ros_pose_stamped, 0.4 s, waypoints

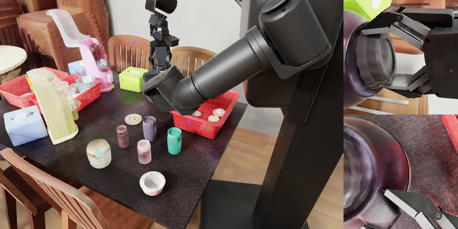R 388 -391 192, -1 -1 -100, 71 71 -2, 80. L 373 -313 175, 19 -92 -35, -98 -20 -1, 36. Camera 169 759 700, 12 -81 -57, -99 -14 0
right_pose: {position: {x: 0.3885, y: -0.3905, z: 0.1916}, orientation: {x: -0.383, y: -0.924, z: 0.008, w: 0.004}}
right_gripper: {position: 0.0804}
left_pose: {position: {x: 0.3734, y: -0.3128, z: 0.1746}, orientation: {x: 0.634, y: -0.523, z: 0.443, w: 0.359}}
left_gripper: {position: 0.0363}

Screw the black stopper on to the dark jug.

right_pose: {position: {x: 0.3879, y: -0.3915, z: 0.1910}, orientation: {x: -0.495, y: -0.869, z: 0.006, w: 0.005}}
right_gripper: {position: 0.0667}
left_pose: {position: {x: 0.3738, y: -0.3127, z: 0.1747}, orientation: {x: 0.634, y: -0.523, z: 0.443, w: 0.358}}
left_gripper: {position: 0.0187}
